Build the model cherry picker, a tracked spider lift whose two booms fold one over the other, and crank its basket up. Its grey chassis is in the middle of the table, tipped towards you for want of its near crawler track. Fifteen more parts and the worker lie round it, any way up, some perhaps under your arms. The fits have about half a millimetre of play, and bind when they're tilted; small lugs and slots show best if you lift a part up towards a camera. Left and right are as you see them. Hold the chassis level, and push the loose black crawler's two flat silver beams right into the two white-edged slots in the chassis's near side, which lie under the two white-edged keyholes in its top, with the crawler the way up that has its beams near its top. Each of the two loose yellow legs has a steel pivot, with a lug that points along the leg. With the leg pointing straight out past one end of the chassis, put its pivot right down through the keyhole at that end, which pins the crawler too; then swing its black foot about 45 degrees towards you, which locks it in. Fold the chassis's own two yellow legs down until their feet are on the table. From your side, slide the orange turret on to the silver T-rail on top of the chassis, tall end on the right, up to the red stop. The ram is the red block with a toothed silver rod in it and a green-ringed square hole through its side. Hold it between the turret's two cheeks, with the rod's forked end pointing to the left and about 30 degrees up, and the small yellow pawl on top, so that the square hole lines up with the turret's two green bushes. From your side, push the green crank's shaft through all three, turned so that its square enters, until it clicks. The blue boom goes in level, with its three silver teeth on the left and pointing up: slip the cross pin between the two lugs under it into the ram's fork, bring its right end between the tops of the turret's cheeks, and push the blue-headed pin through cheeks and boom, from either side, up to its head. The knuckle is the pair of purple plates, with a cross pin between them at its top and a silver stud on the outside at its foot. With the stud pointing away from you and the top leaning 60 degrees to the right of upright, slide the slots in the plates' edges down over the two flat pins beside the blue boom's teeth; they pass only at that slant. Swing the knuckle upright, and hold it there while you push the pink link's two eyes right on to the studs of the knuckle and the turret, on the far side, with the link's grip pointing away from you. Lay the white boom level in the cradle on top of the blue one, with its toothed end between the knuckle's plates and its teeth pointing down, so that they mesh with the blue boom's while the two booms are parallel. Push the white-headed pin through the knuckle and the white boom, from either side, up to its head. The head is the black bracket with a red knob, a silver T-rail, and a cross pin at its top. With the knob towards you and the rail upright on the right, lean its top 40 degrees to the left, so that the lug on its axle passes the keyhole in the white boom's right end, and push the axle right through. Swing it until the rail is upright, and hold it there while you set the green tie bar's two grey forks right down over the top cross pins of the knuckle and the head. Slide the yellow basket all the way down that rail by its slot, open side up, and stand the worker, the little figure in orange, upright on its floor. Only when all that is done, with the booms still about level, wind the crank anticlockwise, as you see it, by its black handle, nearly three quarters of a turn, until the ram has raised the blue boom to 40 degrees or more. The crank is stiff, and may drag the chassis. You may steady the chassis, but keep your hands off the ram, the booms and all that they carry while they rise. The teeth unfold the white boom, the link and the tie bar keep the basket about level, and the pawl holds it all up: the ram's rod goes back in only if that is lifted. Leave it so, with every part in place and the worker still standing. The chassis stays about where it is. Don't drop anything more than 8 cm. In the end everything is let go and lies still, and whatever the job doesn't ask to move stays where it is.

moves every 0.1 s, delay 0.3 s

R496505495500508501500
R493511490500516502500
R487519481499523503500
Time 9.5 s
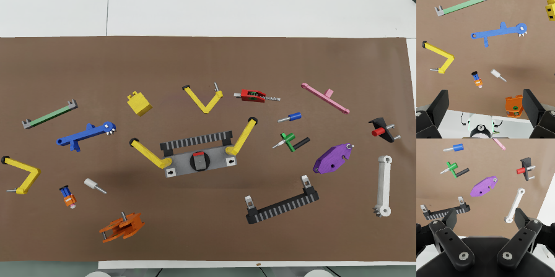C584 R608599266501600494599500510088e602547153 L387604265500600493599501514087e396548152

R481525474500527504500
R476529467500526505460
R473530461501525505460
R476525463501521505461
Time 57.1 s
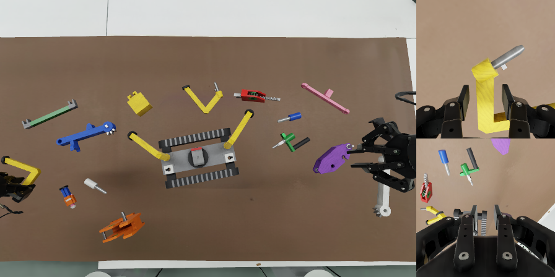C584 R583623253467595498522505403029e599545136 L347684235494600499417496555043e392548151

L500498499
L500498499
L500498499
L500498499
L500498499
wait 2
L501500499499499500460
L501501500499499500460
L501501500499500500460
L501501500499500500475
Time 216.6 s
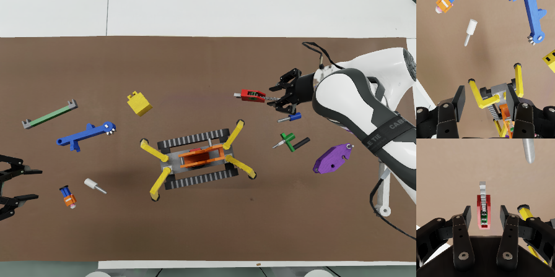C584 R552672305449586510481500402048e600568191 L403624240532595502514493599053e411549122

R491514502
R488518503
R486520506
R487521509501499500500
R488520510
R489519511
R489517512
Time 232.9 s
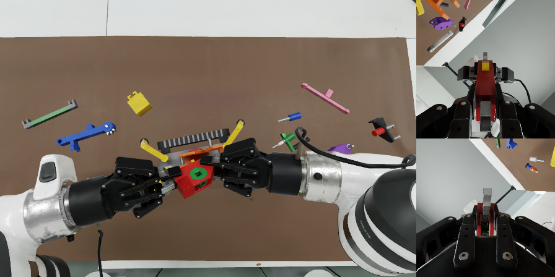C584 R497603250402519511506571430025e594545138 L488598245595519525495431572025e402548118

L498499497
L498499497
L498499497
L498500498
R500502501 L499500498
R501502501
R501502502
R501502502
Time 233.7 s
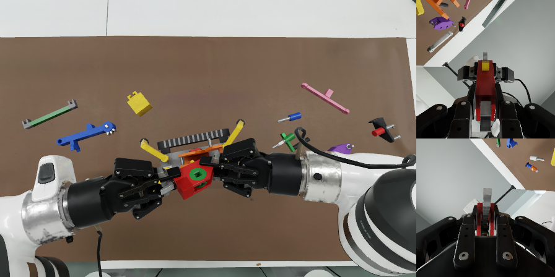C584 R497603250402519510506571430025e594545138 L487598244595519525495430572025e402549117

R501502502
R501502502
R501502502
R501502502
R501502502
R501502502
R501502502
R501502502
R501501502
R501501502
R501501502501500499514
R501501502501500499514
R501501502501500499514
R501501501501500500509
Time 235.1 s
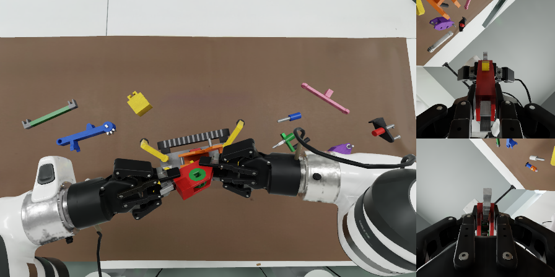C584 R496603250402519510507571430025e594545138 L487598244595519525495431572025e402549117

R498501497 L500497501
R497500496 L500497501
R497500495 L500498502
R497500495 L500498502
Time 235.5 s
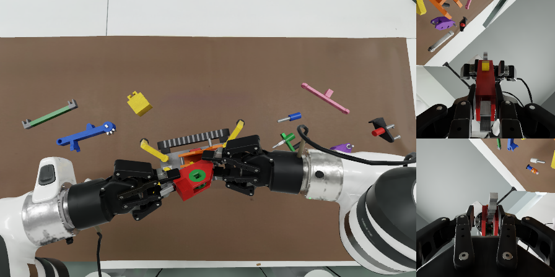C584 R498603251403519512506571430039e594545139 L487598244595519525495431572025e402549117

R497500495 L500499502
R497500496 L500499502
R498500496 L500499502
R509499497 L500499502
R519497497 L500499502
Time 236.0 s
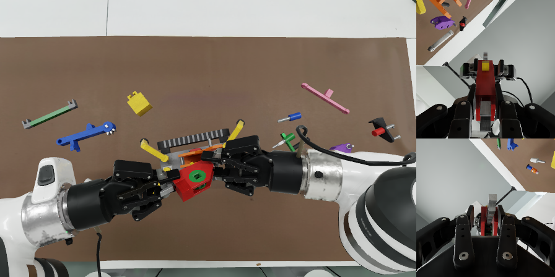C584 R497603251402519511506571430039e594545139 L487598243595519525495431572025e402549117

R534495496 L500499502
R547493494 L500499502
R542494492
R545498492496500495500
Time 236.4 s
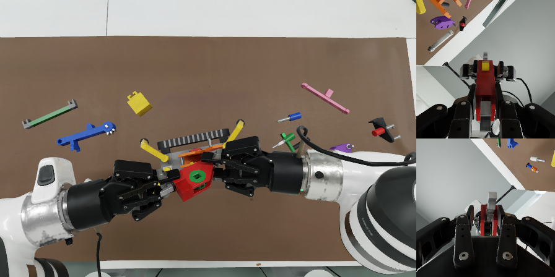C584 R499602251402518510507572430039e594545139 L487598244595519525495431572025e402549117

R546503493493498492500
R550506495490497490500
R539502497492498493500
R537504503492498493492 L499502501504502502490
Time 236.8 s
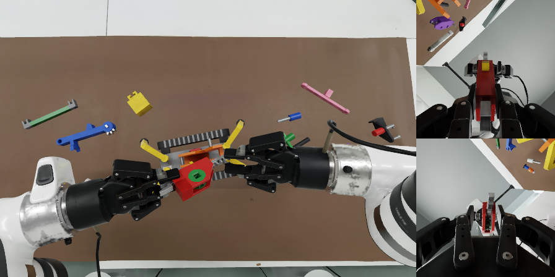C584 R511603251403521507510570430039e596545138 L487597244595519525495431572025e402549117

R536509506492498493492 L498502502508504505490
R540514511491497491492 L497502503512505507490
R533512512492498494500 L497502504511504506490
R533515516491498494500 L497503504513505506490
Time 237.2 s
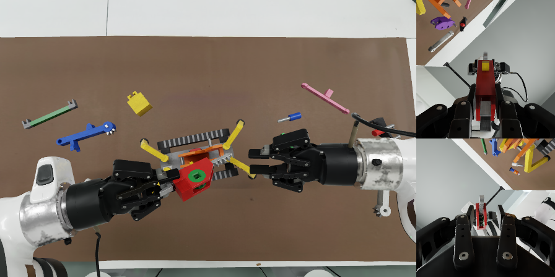C584 R523605251404529503518565426032e597545139 L487598243595521524497430571025e402549117

R534519517491498494500 L497504504514506506490
R538522519491497493500 L496505504516506507490
R531517516492498494500 L497504505513505505490
R532517518492498494500 L497505506513506506490
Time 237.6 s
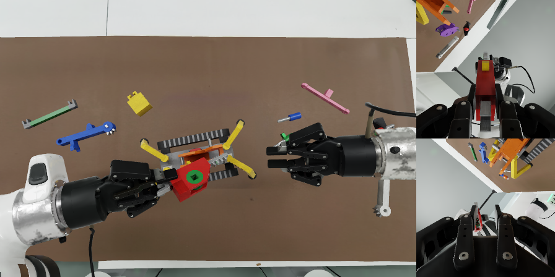C584 R533610254407536498524558422031e599546144 L486598244594525522506423563025e403549117

R533519518492498494500 L496505506514507506490
R536521519491498493500 L495506507515508507490
R530517516492498495500 L496505507512506505490
R531519517492498494500 L496505508512507505490
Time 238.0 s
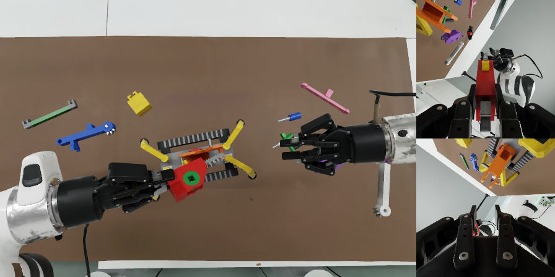C584 R542617259409541494529552420031e601547152 L484599244594529520514416553025e403549117

R532521517492498494500 L495506508514507505490
R536524519492498493500 L494506508515508506490
R529518516493499494500 L495506508513507504490
R530520517493499494500 L495506508513508504490
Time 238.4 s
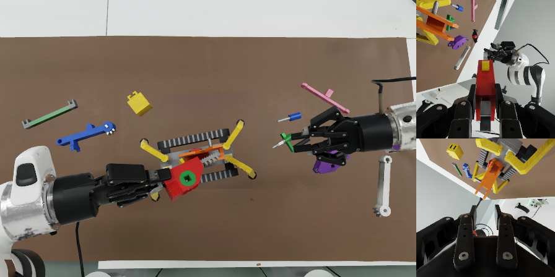C584 R551624263412546489534546418031e603549160 L482600244593533518523412543025e403548118

R530522517493499493500 L494506508514509505490
R534525518492499492500 L493507509515509506490
R528519516493499494500 L495506509512508504490
R528521517493499494500 L495506509512508504490
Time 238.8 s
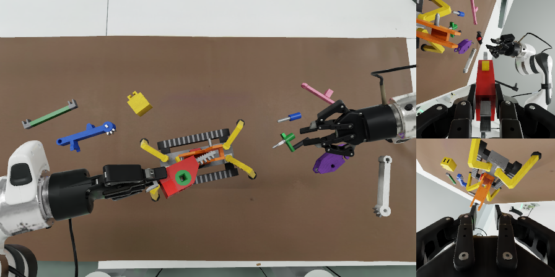C584 R560631267415551485538540417031e606552168 L479601245592536516530410530025e403548120

R530524517492499493500 L495507508513509504490
R533528518492499492500 L493508509515510505490
R527522516493499493500 L495506508512509504490
R526525516493499493500 L495507508512509504490
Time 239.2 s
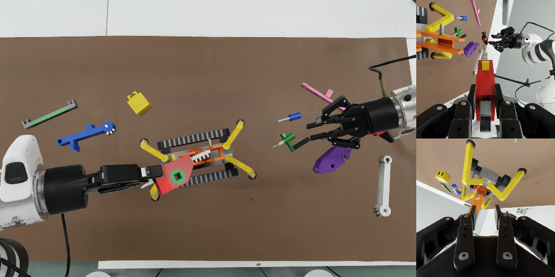C584 R568639271419556481542533415031e608556175 L477603247590540514537409518025e403548122

R526527516492499491500 L495507509513510504490
R528531516491499490500 L494508509515511504490
R523525514493499492500 L496507508512509503490
R521529513492499491500 L495508509512510503490
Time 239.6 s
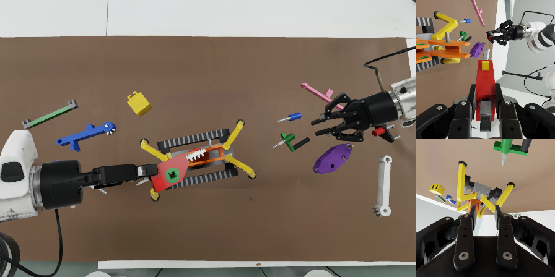C584 R576648275424560476546525415031e610561183 L474604248589544512544410506025e403547124

R519533512491499489500 L495508508513511504490
R519538512490499486500 L494509509515512504490
R513530510492499489500 L496507508512510503490
R502531505494500491500 L496508508512510503490
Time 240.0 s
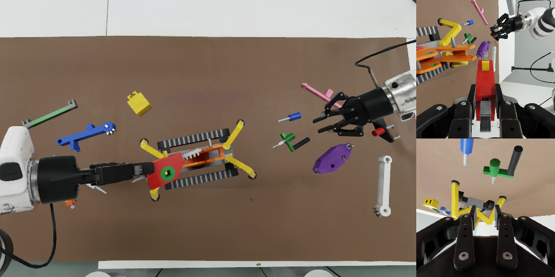C584 R582658278429565471549515414031e611567190 L471606249588547510548413492025e403547127

R493532499495500492500 L496509508513511503490
R488537494496500491500 L495510509515513504490
R491528495497501492500 L497508508512511503490
R495518496498501494500 L497510509514513503490
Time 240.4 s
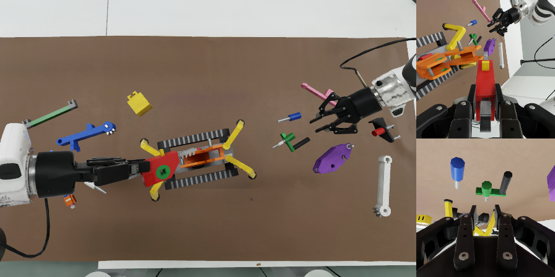C584 R583669278435568465552506415031e611573195 L469609250586551508551417479025e403547129

R501507497499502496500 L496512510516516504490
R505500499499503497500 L495516510519519505490
R506499499499503497500 L494518511520520506490
R505499499499503497500 L497519511520521506490
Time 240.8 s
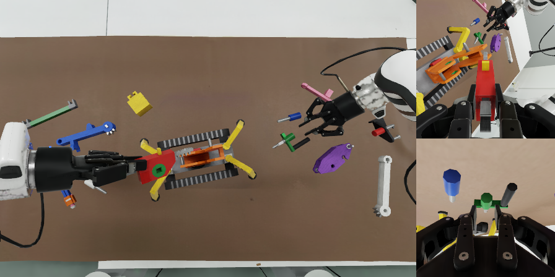C584 R579676277439570463554502416031e609575198 L467611251584554505552423464025e402547132

R503498499500502497500 L499519510520522505490
R501498498 L502519509520523505490
R500497497 L505520509520524505490
R499497497 L509521508520524504490
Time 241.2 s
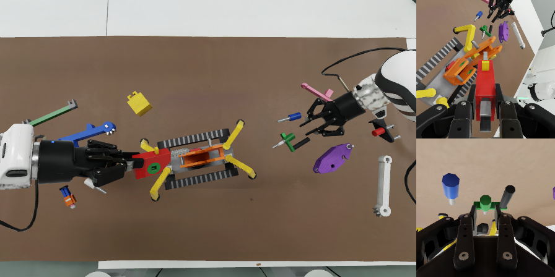C584 R581677278439570463552500414031e609575198 L463617253579561501549436441025e402547137

R499497497 L513522507520525504490
R499498498 L519524506518524504490
L522524505516521503490
L523522506514517502490
